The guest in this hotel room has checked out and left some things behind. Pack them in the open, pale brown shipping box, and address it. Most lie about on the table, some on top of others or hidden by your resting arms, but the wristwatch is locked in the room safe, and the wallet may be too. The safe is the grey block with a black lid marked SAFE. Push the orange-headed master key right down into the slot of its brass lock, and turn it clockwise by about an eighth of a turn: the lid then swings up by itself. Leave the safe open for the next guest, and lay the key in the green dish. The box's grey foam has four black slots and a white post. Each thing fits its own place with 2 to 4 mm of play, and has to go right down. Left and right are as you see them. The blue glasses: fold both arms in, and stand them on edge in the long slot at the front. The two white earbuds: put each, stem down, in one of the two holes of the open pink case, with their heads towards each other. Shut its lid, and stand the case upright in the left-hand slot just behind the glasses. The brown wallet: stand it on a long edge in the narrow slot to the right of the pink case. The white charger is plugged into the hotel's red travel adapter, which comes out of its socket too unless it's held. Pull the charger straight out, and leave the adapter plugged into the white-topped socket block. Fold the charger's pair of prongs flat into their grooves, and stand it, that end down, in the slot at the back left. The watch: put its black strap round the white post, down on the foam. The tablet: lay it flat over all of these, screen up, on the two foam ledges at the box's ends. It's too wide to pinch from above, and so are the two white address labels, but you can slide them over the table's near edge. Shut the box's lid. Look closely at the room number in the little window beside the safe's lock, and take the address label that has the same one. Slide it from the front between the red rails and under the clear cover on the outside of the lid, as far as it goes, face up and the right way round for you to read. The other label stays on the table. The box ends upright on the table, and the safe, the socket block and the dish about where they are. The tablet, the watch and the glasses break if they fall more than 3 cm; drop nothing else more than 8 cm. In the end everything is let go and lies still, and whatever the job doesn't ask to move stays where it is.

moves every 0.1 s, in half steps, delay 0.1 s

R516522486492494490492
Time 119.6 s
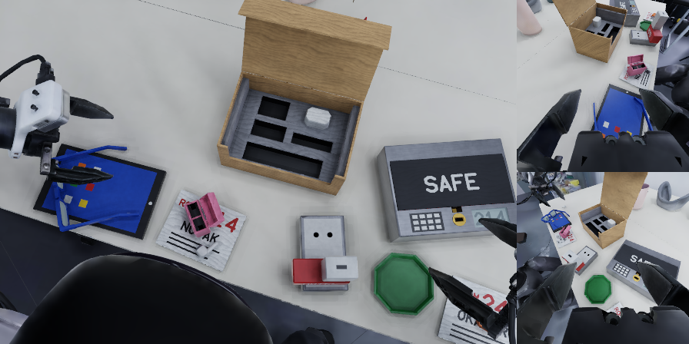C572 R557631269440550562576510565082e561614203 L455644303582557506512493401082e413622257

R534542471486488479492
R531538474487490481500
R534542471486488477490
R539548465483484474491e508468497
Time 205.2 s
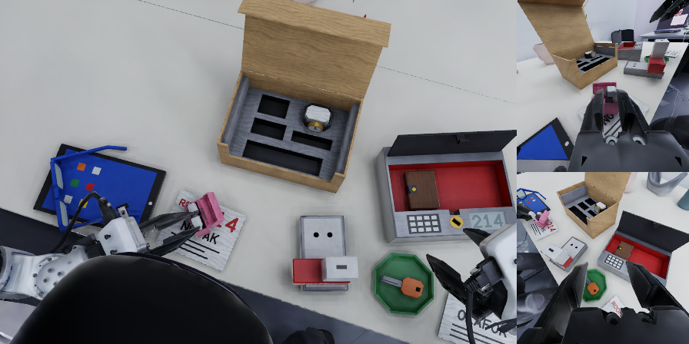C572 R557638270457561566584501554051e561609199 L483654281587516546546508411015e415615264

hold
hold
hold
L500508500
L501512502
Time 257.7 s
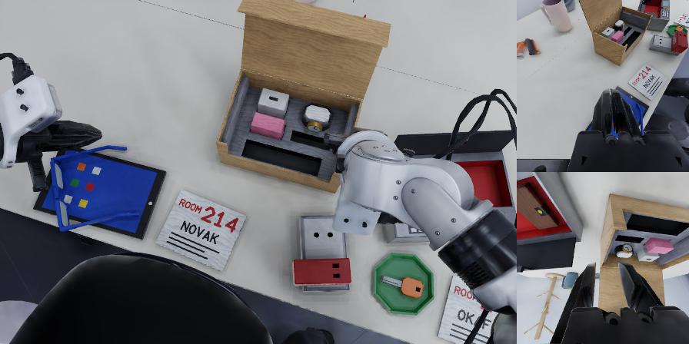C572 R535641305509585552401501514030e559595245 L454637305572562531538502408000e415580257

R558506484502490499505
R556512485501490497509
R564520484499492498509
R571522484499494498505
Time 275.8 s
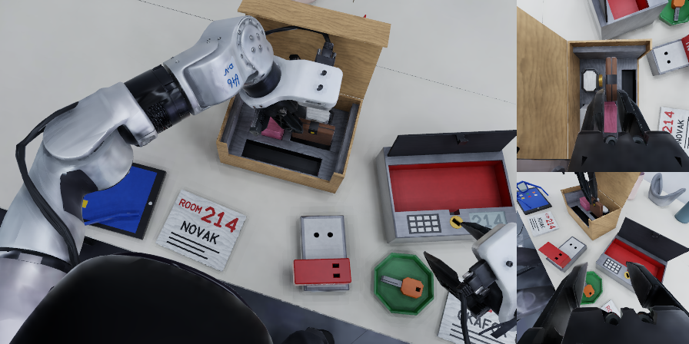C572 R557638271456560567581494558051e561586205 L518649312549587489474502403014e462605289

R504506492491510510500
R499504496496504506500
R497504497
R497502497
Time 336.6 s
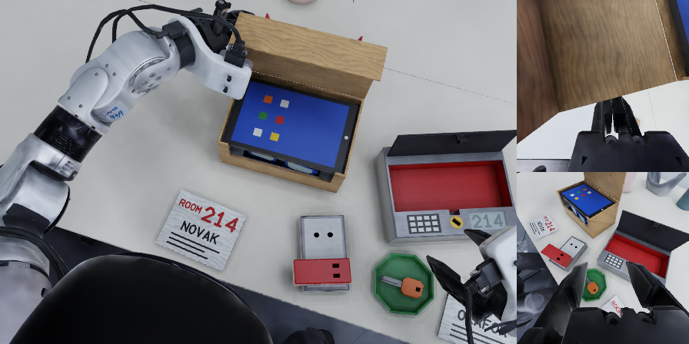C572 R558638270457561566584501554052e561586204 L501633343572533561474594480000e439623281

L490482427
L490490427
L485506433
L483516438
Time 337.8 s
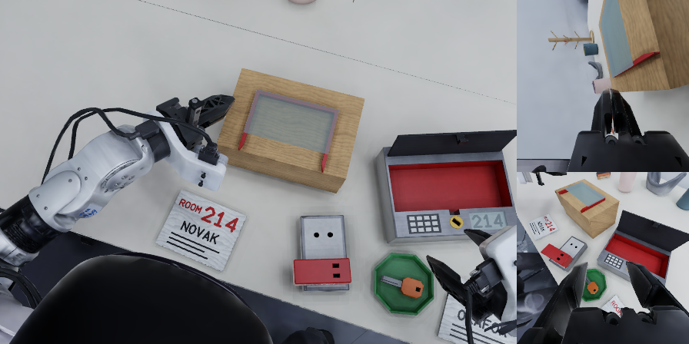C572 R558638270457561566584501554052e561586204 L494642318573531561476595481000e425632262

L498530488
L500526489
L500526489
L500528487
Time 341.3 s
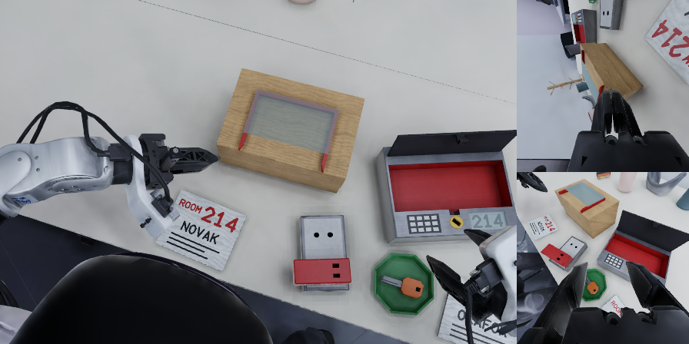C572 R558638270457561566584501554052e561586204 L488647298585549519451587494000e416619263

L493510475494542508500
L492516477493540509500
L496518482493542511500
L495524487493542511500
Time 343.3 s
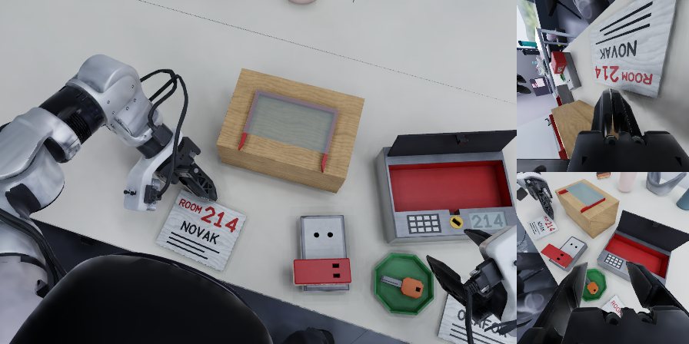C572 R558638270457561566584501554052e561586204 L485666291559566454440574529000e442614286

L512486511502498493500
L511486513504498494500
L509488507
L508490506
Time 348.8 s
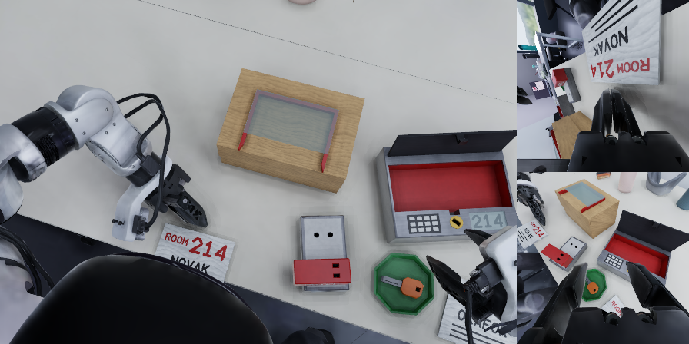C572 R558638270457561566584501554052e561586204 L481666283558568455438573530000e430613281

L485448495500484477506
L465460491502474470500
L459454491504470463500
L455456492508468461506
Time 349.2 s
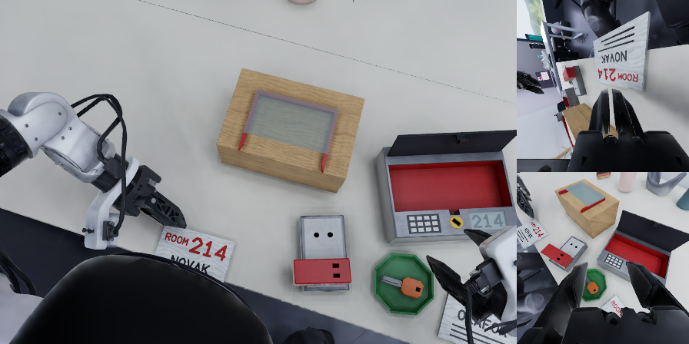C572 R558638270457561566584501554052e561586204 L471661279571560463442579518003e421607274

L459458493511468460506
L466464493511466460507
L468470492511466460500
L473478490511466460506
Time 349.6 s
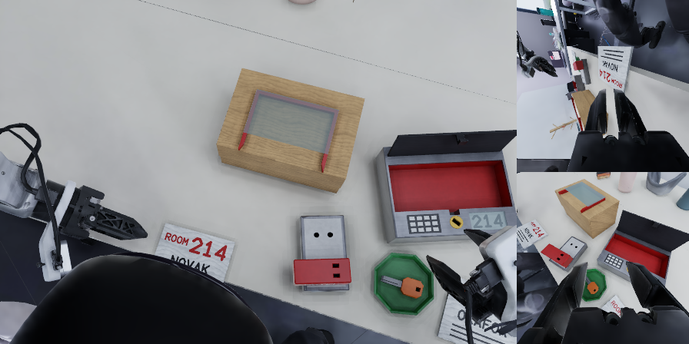C572 R558638270457561566584501554052e561586204 L462658276585549479452587510010e413599264

L471488485510464463500
L476496481509464465506
L478500480510462467500
L483510476508462468506
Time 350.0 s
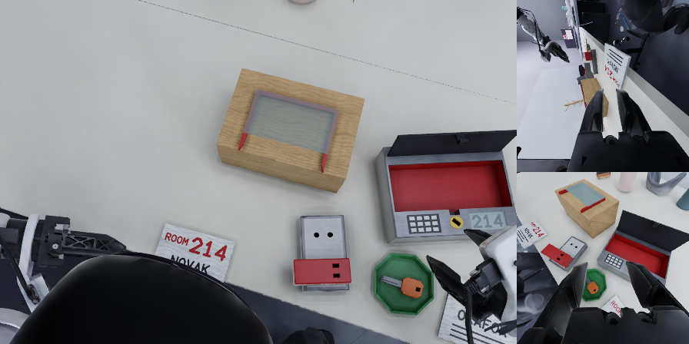C572 R558638270457561566584501554052e561586204 L457659270595530502470595504017e410598259

L486518471506460468500
L491526467507462470505
L492530465507462472500
L496532465506466475505
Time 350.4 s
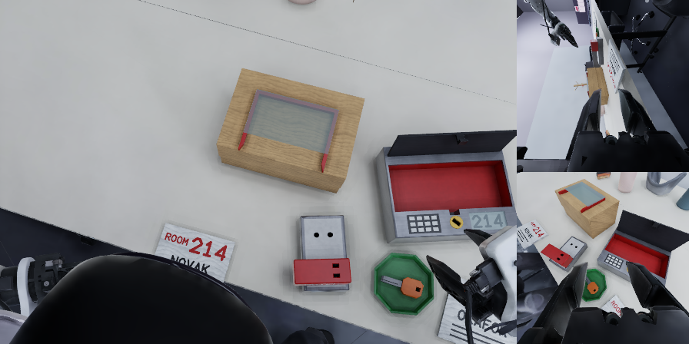C572 R558638270457561566584501554052e561586204 L456663265597513523486599501023e409607255

L495530468504472480500
L496524472503480484500
L495514479501486491500
L502506487500492494500
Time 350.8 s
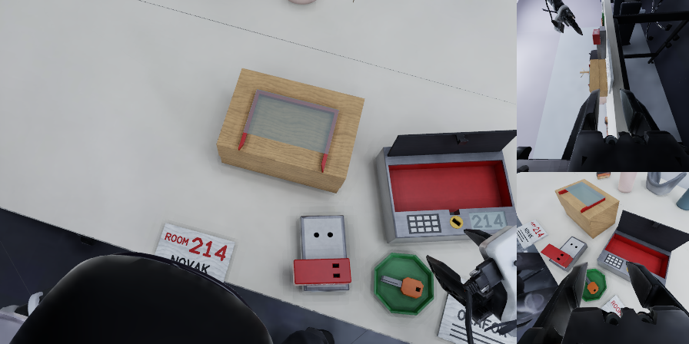C572 R558638270457561566584501554052e561586204 L457669261592501539498600502026e410618248

L508500493
L515498495
L516498497
L518496498499498496500
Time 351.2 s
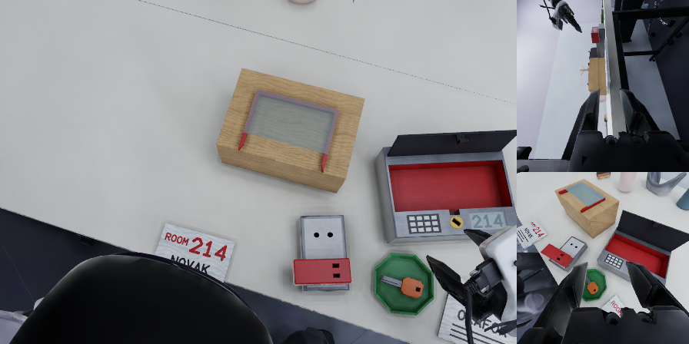C572 R558638270457561566584501554052e561586204 L459670261591500541499600502026e410621246

L516496499
L514496497
L509496495e500504487
L504494494e500504487
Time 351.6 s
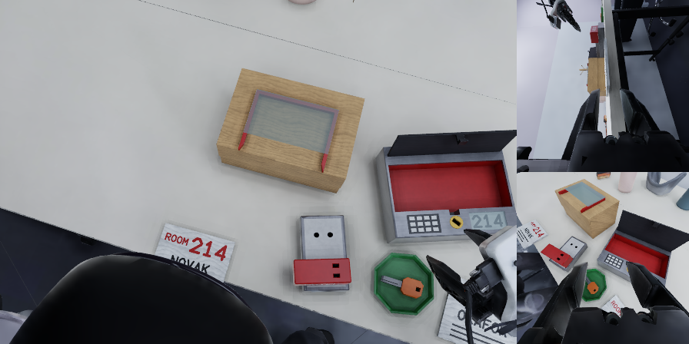C572 R558638270457561566584501554052e561586204 L461670261591500542499600502026e411621246

L504494492
L502494493
L501494491
L499494492
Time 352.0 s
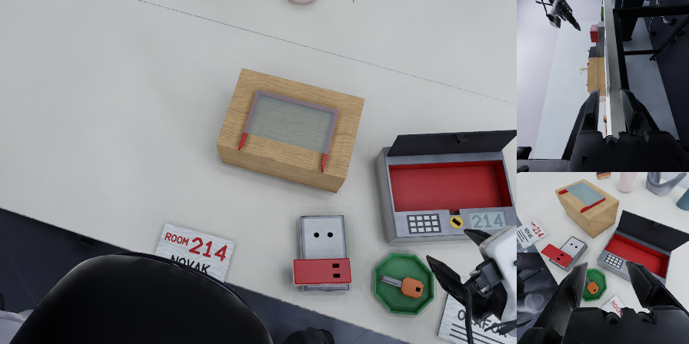C572 R558638270457561566584501554052e561586204 L462670261591500542499600502026e411621245

L500496494
L501498496
hold
hold
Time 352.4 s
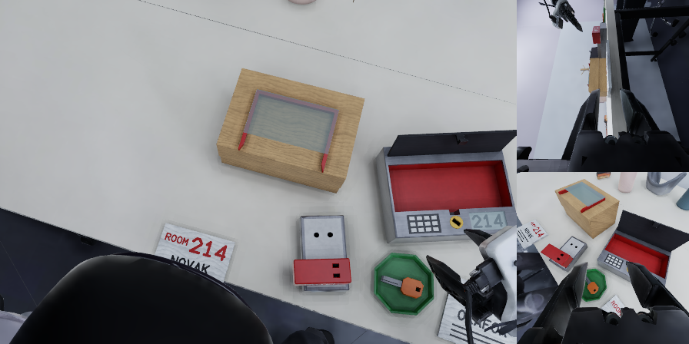C572 R558638270457561566584501554052e561586204 L462669261591499542501600502026e411621245

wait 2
L512500504501500497500
L522502509
L520502510
L520500510
L520500510
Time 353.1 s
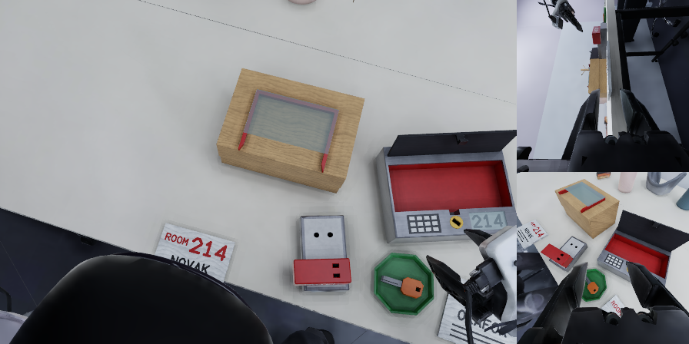C572 R558638270457561566584501554052e561586204 L464670261591498542501600502026e411622245

L523498511
L515498507
L515498507501500497496
L516500509
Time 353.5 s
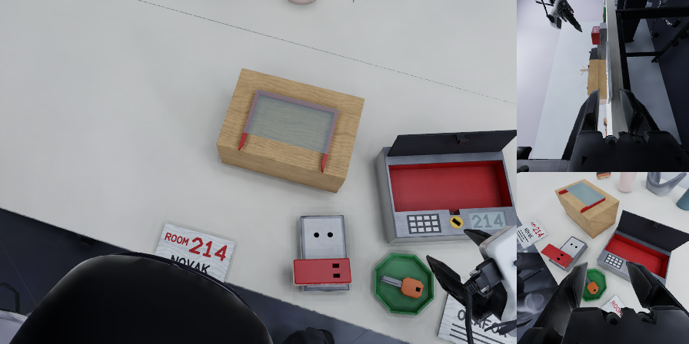C572 R558638270457561566584501554052e561586204 L467670262591498542501600502025e411623245

L518498511
L518498509
L513498508499498498491
L508498506501498497491
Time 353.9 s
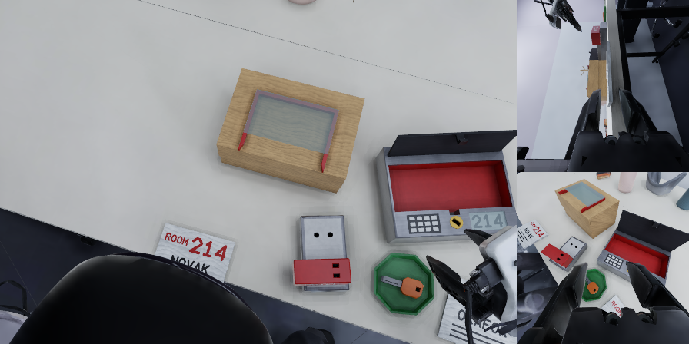C572 R558638270457561566584501554052e561586204 L469670263591498542502600502021e412623246

L506498504501498497495
L505498507
L502498506
L502498506
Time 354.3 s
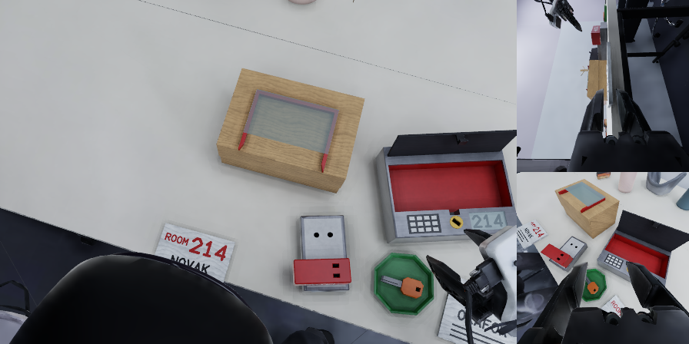C572 R558638270457561566584501554052e561586204 L469670263591498542502600501015e412624246

L502498506502500499485
L501500504500500500485
hold
hold
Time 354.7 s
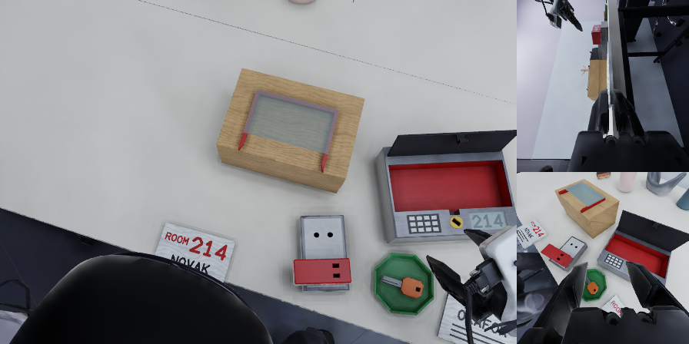C572 R558638270457561566584501554052e561586204 L470670264591497542503600502005e411622246

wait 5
L500470500
L498440501
L508434510
L522448522501496496496
L532452538501492497496
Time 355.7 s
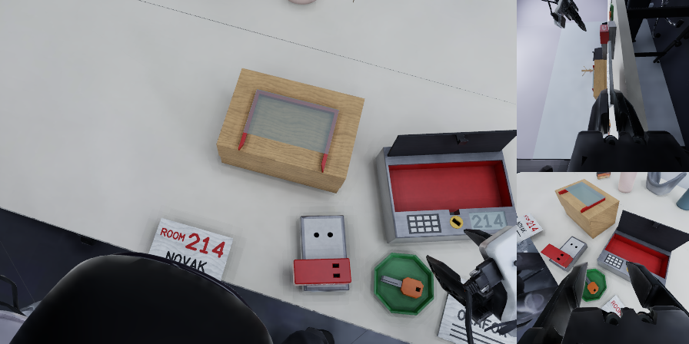C572 R558638270457561566584501554052e561586204 L470661265591498542501600501005e409616248

L537446546500492500496
L547436556500492500496
L553430562499492498496
L559430560497494497496
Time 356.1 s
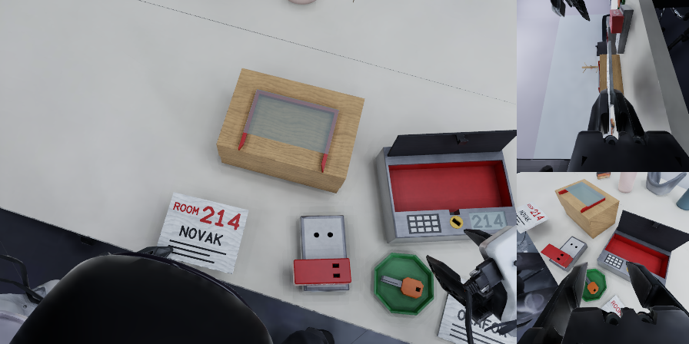C572 R558638270457561566584501554052e561586204 L476654272589500546500600500005e409613251

L563432559495496498496
L562444544495500498496
L553458530495502498496
L545470520495504498496
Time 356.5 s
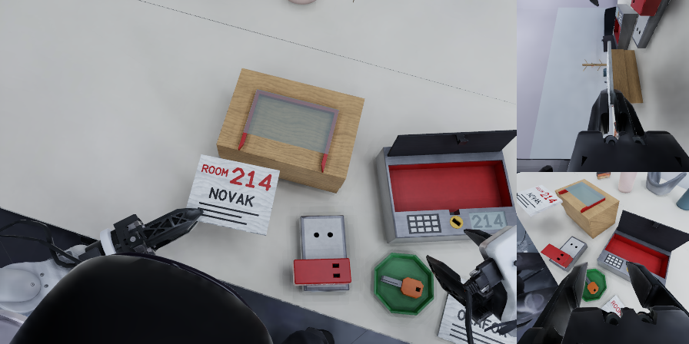C572 R558638270457561566584501554052e561586204 L488644282588502547499600496005e410612256

L538474517
L527478510
L522488507501504497496
L521492505501504497496
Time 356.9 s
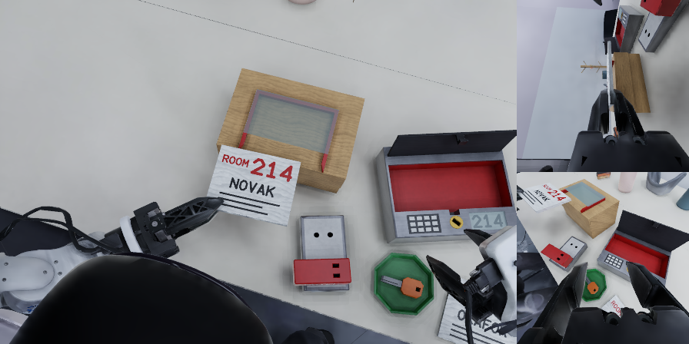C572 R558638270457561566584501554052e561586204 L492642284589504546499600493005e411615258

L521496505501506497496
L518498504
L517500505499504498496e507522495
L518498502e507522495
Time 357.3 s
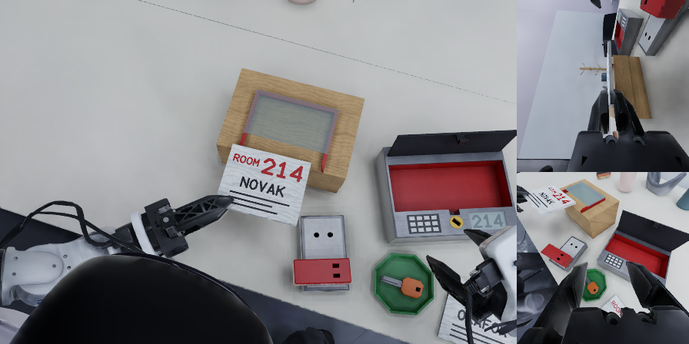C572 R558638270457561566584501554052e561586204 L495643284590505543499600491005e413617258

L517494505503504497496
L511490507506504498496
L506490504
L503490503
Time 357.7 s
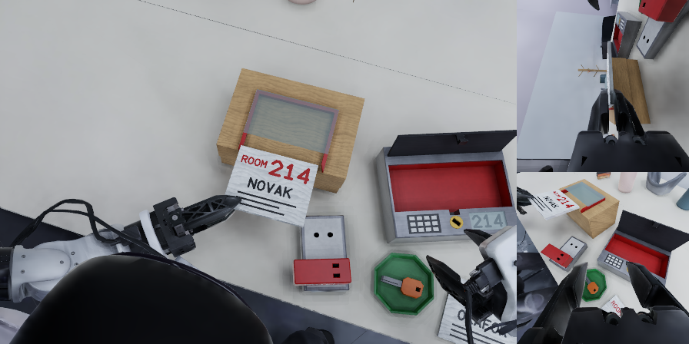C572 R558638270457561566584501554052e561586204 L497644284591506542498599490005e414620258

L503488503
L503488503
L503488503
L503488503
L501490504
L501494502
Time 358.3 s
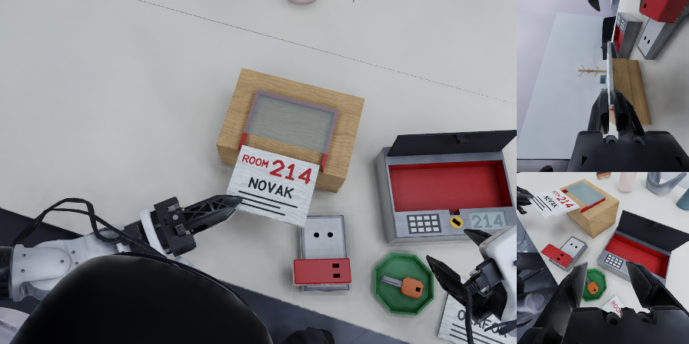C572 R558638270457561566584501554052e561586204 L498643285591505541499600491005e414620258

L501496502
hold
hold
hold
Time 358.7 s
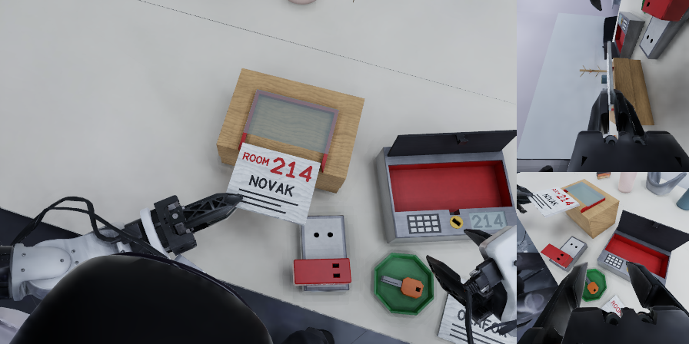C572 R558638270457561566584501554052e561586204 L498643285591504541500600491005e414620259

hold
L501508497493500505508
L503516497484500508500
L501524497486500507500
L500530500491500505500
L503524508
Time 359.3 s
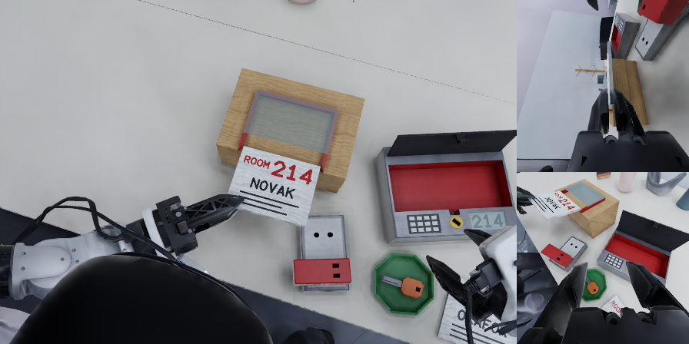C572 R558638270457561566584501554052e561586204 L498645285591509541497599486005e414620259

L505516513
L503514516
L503514520
L502512525499498503500
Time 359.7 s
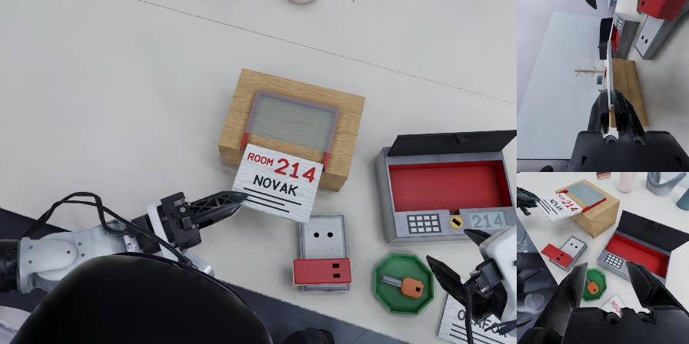C572 R558638270457561566584501554052e561586204 L499646286591508540497599486005e415621260

L504512528
L505512532504496501500
L505514532506498498500
L506514534
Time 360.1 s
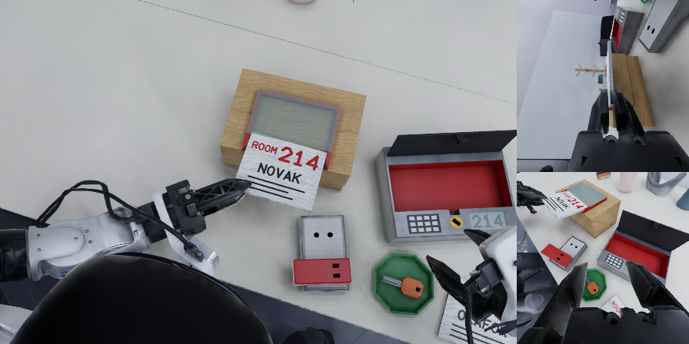C572 R558638270457561566584501554052e561586204 L501646292591505541499599489005e417623262

L504512530503498501500
L505510526503498501500
L501510516
L501508516
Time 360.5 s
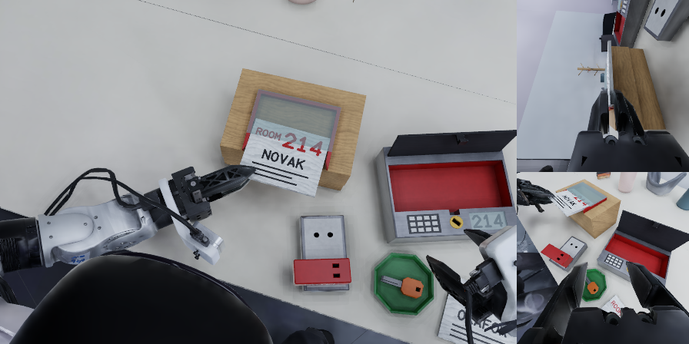C572 R558638270457561566584501554052e561586204 L502647295591504541500600492005e419624264

L501508516
L503508520
L502508523500498500500
L501506521
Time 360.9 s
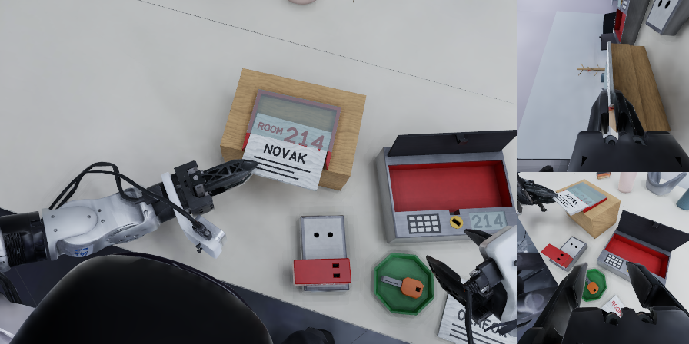C572 R558638270457561566584501554052e561586204 L502647297591503540500600493005e420624265

L501506515
L499504509
L498504507
L498504507
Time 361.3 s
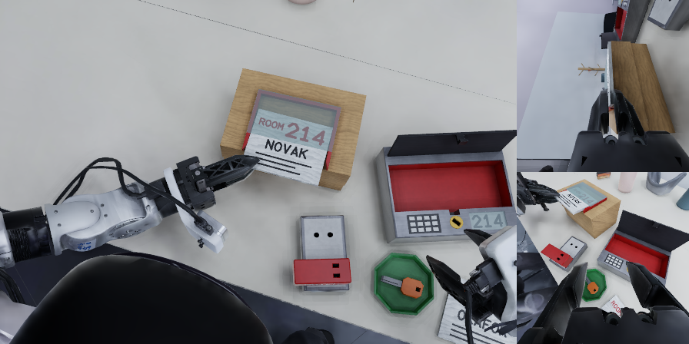C572 R558638270457561566584501554052e561586204 L503647299592502540500600494005e421625266

L498504507
L498504507
L498504505
L498504505
L499504504
L499504503
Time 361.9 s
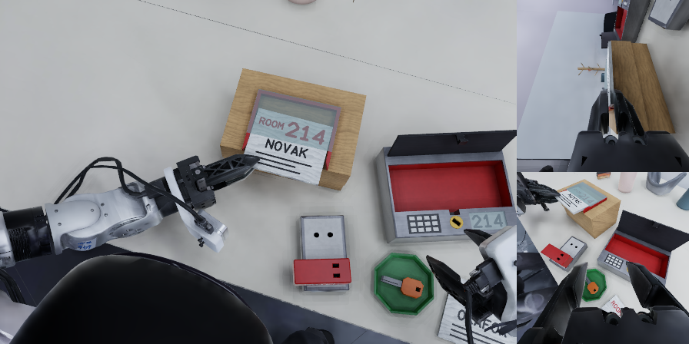C572 R558638270457561566584501554052e561586204 L503647299591502540500600493005e421625266

L499502503
hold
hold
L498502501501498502514
L498502501501500502506
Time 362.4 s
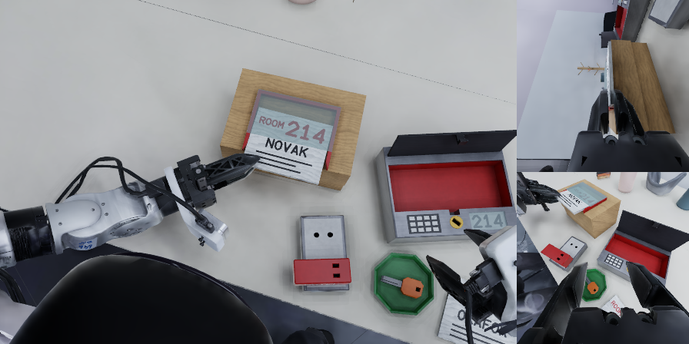C572 R558638270457561566584501554052e561586204 L503648300591504542499600493008e421625266

L501496496
L504494492
L503494497
L501496497
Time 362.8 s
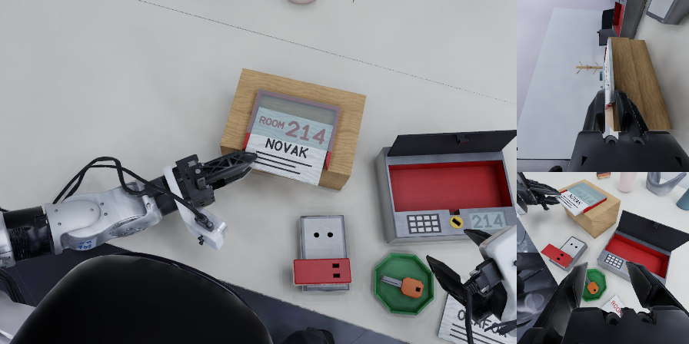C572 R558638270457561566584501554052e561586204 L502648300591504542499600493012e421625265

hold
L498498488
L497498478
L493500468
L493502467
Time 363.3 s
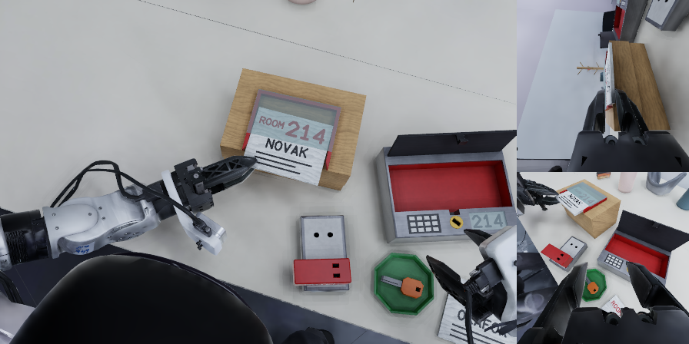C572 R558638270457561566584501554052e561586204 L502648298591504541499600493012e420625265

L510500473
L528500482
L542502487500500500488
L542502487500500500488
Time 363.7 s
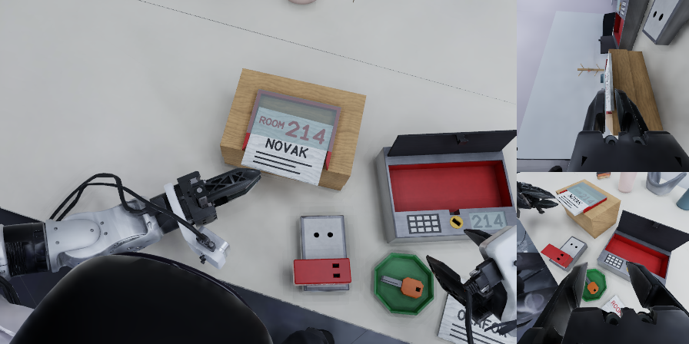C572 R558638270457561566584501554052e561586204 L504648294591503541500600493007e420626263

L526504491
L514506504
L510504516
L506504513
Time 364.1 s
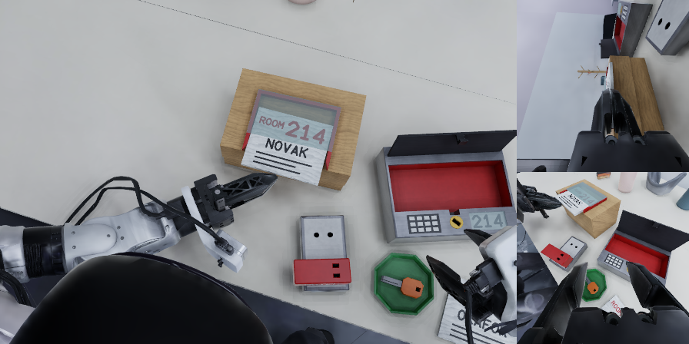C572 R558638270457561566584501554052e561586204 L509647294591503541500600494000e424630264

L504504511
L505502513
L506500517
L506500517
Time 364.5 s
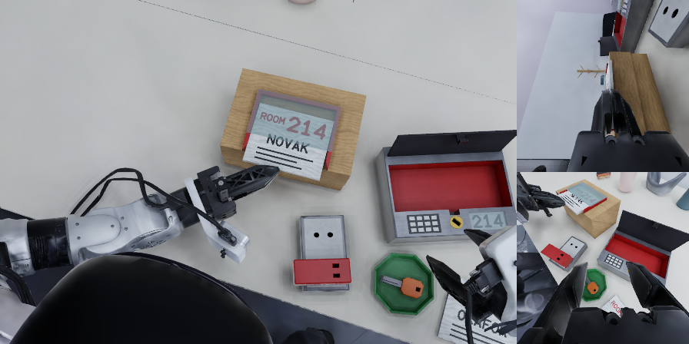C572 R558638270457561566584501554052e561586204 L509648297591503541499600494000e425629266

L506500517
L506500517
L506500513
L505500507
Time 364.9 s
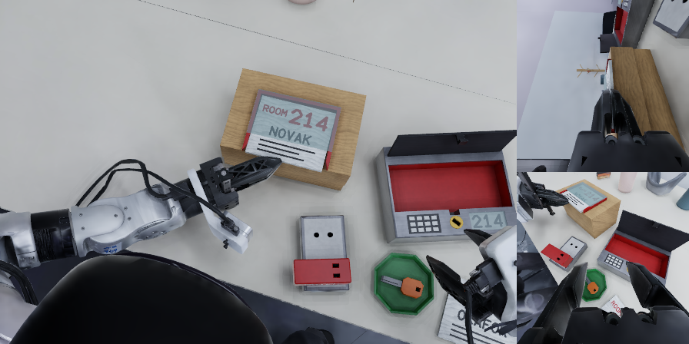C572 R558638270457561566584501554052e561586204 L510648299591503541499600494000e426629267

hold
hold
hold
hold
hold
